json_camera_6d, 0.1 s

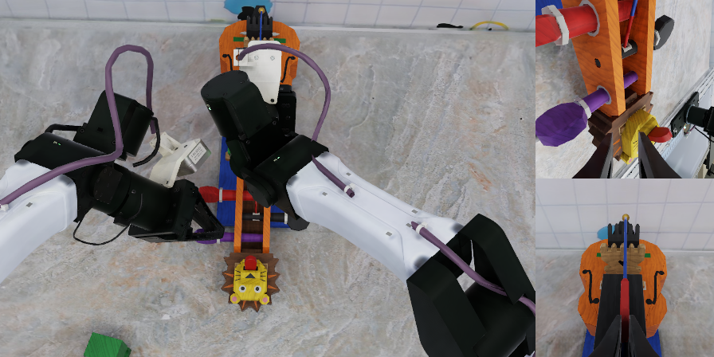R -13 -136 834, 2 -62 79, 100 2 -1, 5. L -72 68 753, 70 37 61, 69 -12 -72, 16. Camera 841, 2 -47 -88
{"right": {"position": [-0.013, -0.136, 0.834], "rotation": [0.012, -0.788, -0.616, 1.000, 0.021, -0.008], "gripper": 0.005}, "left": {"position": [-0.072, 0.068, 0.753], "rotation": [0.194, -0.920, 0.340, 0.686, -0.120, -0.718], "gripper": 0.016}}

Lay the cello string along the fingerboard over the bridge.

{"right": {"position": [-0.011, -0.135, 0.838], "rotation": [0.020, -0.795, -0.606, 1.000, 0.025, -0.001], "gripper": 0.000}, "left": {"position": [-0.072, 0.068, 0.753], "rotation": [0.194, -0.921, 0.339, 0.686, -0.120, -0.718], "gripper": 0.016}}
